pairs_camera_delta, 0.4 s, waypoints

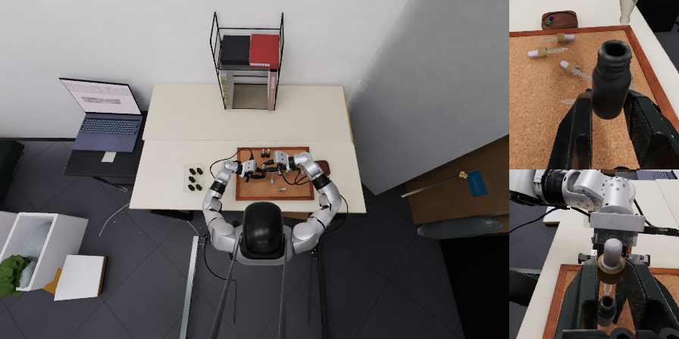R 43 -11 895, -93 16 33, -4 -94 35, 19. L 40 24 994, 93 21 31, -9 93 -36, 22. Camera 1045, -1 -36 -93

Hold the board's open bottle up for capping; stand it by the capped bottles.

R: position x=+2 y=+3 z=+9 rotation rx=+0.5 ry=-0.1 rz=-0.1 grip=-19 | L: rotation rx=+0.0 ry=+0.3 rz=+0.0 grip=-22
